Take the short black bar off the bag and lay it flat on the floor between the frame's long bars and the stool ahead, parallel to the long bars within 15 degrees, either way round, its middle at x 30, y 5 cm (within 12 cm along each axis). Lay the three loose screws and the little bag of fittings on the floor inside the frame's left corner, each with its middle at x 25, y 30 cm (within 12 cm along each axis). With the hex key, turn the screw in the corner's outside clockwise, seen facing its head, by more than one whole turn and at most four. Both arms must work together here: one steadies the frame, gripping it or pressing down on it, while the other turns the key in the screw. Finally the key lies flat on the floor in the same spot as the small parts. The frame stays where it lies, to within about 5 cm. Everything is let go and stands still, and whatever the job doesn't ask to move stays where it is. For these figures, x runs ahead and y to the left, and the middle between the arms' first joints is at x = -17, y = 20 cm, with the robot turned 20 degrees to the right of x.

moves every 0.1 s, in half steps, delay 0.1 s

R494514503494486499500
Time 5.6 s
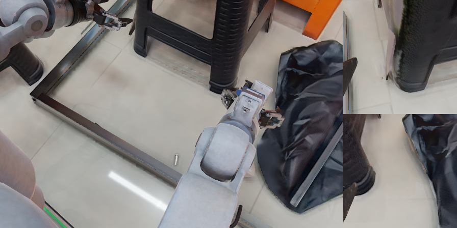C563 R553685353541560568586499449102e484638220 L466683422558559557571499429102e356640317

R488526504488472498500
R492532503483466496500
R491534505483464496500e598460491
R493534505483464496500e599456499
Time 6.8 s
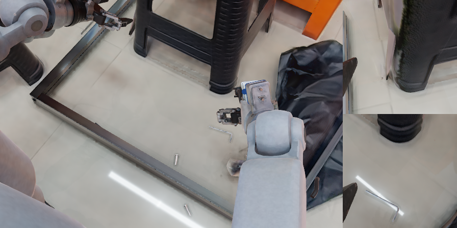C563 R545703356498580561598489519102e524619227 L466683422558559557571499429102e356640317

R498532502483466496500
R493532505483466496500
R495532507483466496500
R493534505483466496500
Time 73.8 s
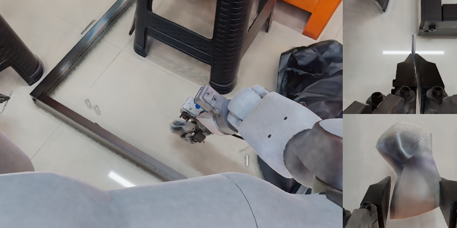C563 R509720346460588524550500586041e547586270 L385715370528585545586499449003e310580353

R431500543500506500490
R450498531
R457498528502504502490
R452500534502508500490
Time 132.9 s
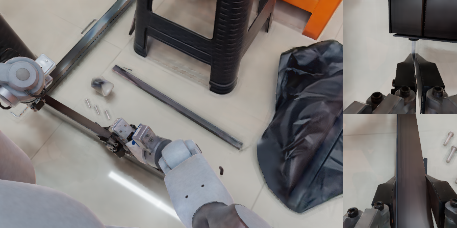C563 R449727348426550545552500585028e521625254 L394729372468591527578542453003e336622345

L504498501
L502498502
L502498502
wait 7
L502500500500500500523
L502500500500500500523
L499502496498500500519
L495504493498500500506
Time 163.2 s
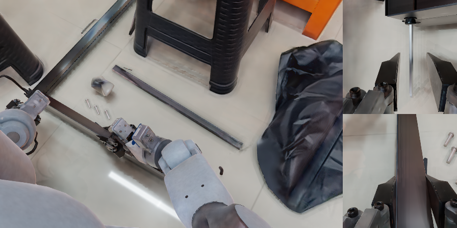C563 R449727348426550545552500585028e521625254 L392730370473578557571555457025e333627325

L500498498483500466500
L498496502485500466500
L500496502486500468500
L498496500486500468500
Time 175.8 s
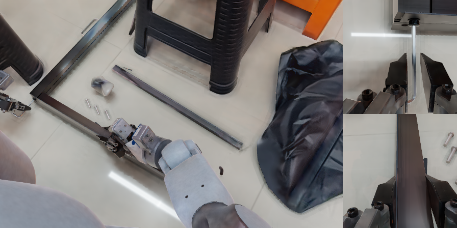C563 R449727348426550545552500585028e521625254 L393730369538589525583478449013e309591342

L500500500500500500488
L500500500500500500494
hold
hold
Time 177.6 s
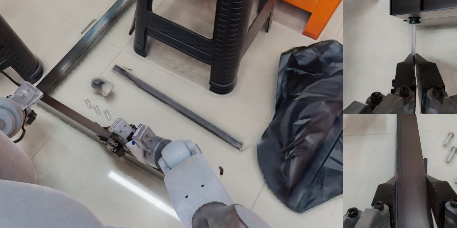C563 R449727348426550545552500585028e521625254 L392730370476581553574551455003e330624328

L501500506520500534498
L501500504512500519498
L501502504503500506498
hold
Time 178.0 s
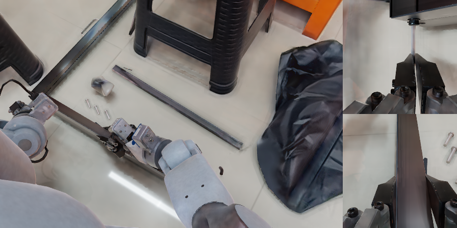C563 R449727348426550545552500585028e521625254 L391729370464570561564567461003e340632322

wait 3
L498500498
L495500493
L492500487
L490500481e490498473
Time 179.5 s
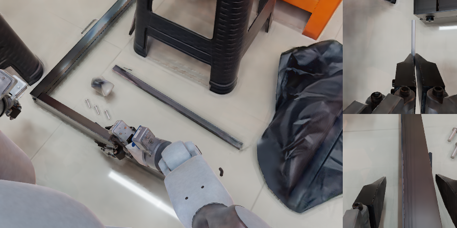C563 R449728347426551544552500586050e522625254 L391714367490586550580537452003e317611328

R510476501 L547476536488492469498
R517456494 L553492548488490471498
R516464496 L537498538493492481498
R511462494502500502508 L534498542493492481498
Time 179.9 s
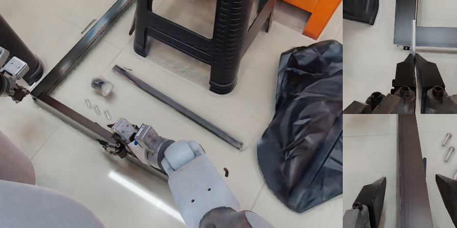C563 R451724346427551545552500585050e525622251 L400711373506591541588515454003e314604334

R515454488500500502508 L548504540489490475498
R517464490500500500506 L536498546494492483498
R515464492500500500505 L536502542494492483498
R520460485 L548504540489492475498
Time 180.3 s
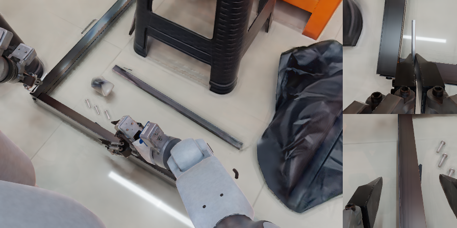C563 R454717345426550545553500585058e529618247 L408711380517592535591499459003e315605336

R523470489500502498500 L535502540493492481498
R521472489500506498500 L534502542494492483498
R524468483498510496500 L548506540487490475498
R522476485498508496500 L535502540491492481498
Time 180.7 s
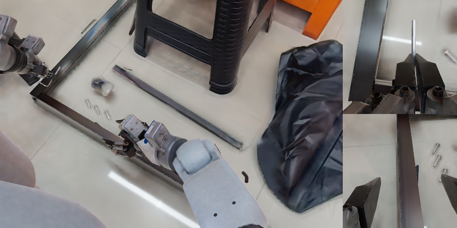C563 R458711343428551547554500584060e533614242 L416712386528591531592484463003e316606337

R520472483498508498500 L527510539493492481498
R532468480498512496500 L538520531486490474498
R541468473495514495500 L531542536492490483498
R533466476496512497500 L522560533497494494498
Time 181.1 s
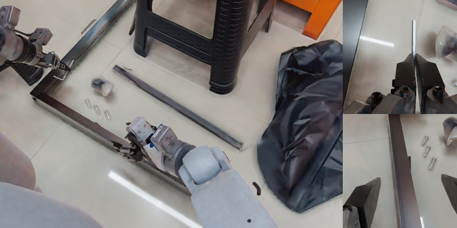C563 R467706338435556551562500579060e537608233 L426715394543587525589464472003e320610338

R520474483498508498500 L516550512
R520478485498508498500e502482466 L503554506e523520507
R522478483498508496500e501480462 L500566500
R526478483498508496500 L495574495
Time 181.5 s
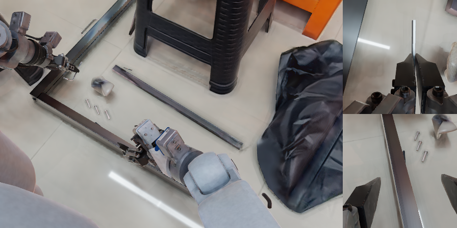C563 R472701334439558554567500575060e539602226 L429725398545586526589462473003e326617338

R532472480498510496500 L495556495
R539468475495514495500 L496538499
R524478483498508496500 L500518498
R499490496 L500508498
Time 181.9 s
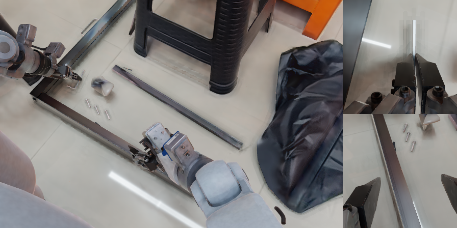C563 R479697331446562557572500569060e540596219 L428734398544586525589462474003e330620338

R494498501 L502502498500500498520
R496500499 L501502496500500498520
L499502496500500500516
L499502494500500500505
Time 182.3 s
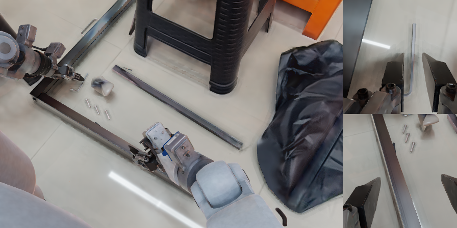C563 R480695330446562557572499569060e540595218 L428735398545586525589462474019e330621338

L499502496
hold
hold
L487474492500500502507
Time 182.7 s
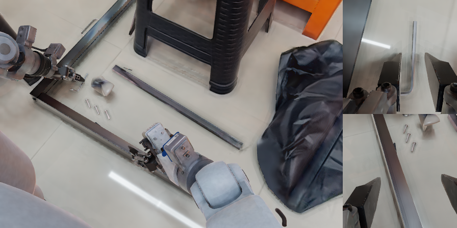C563 R479695330446562557572500569060e540595218 L428735397545586525589462474022e330621338

L476446485501500506507
L472432487503500506505
L480428486507500509523
L478430487508500515522
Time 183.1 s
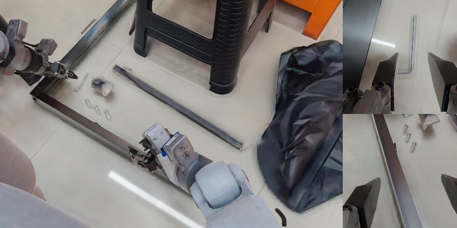C563 R479695330446562557572500569061e540595218 L424728395542587526590465474028e324615337

L490432485508502513516
L495454495505502509505
L495464493505500507522
L489464495505500507521
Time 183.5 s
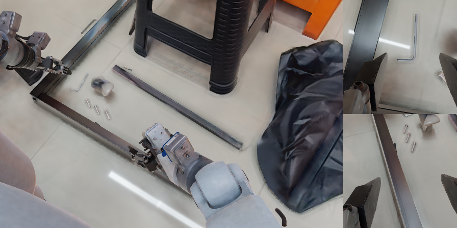C563 R479695330446562557572500569061e540595218 L420717393533590530593475472050e320610338

L493466495505500507516
L494472499503500506505
L496476499502500504500e495488511
L494480501503500506500
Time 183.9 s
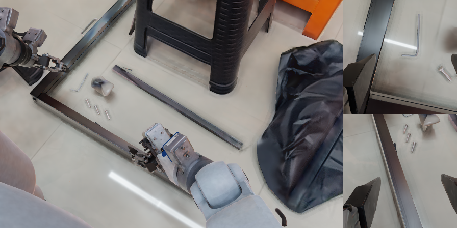C563 R479695330446562557572500569061e540595218 L418710391528590533594481472071e318608338

L496484497
L500484498502500504500
L494484501
L498484498502500502500
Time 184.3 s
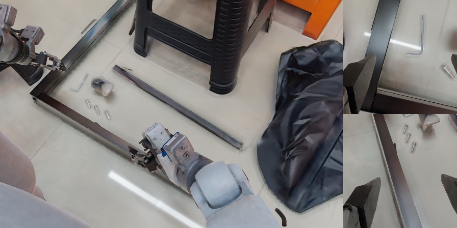C563 R479695330446562557572500569061e540595218 L417708391525591534595485472071e317607339

L498490500
L500496502
L499498504
L499498504
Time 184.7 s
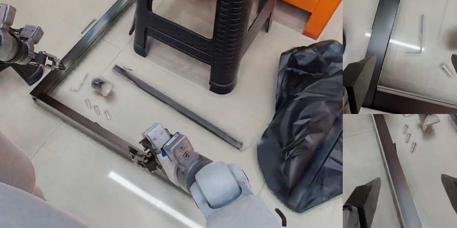C563 R479695330446562557572500569061e540595218 L416706390524591535595486472071e317606339

hold
hold
hold
hold
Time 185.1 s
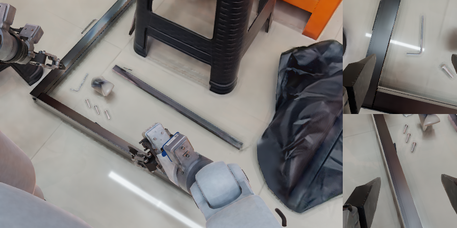C563 R479695330446562557572500569061e540595218 L416706391524591535595486472071e317606339

hold
hold
hold
hold
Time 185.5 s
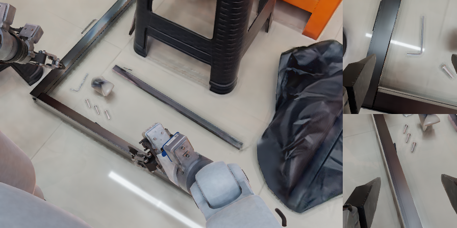C563 R479695330446562557572500569061e540595218 L416706391524591535595486472071e317606339

hold
hold
hold
hold
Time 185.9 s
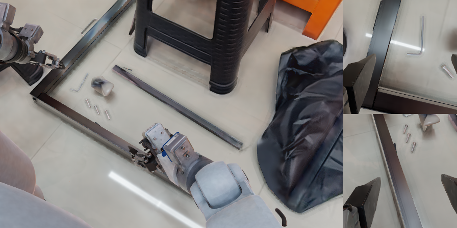C563 R479695330446562557572500569061e540595218 L416706391524591535595486472071e317606339

done
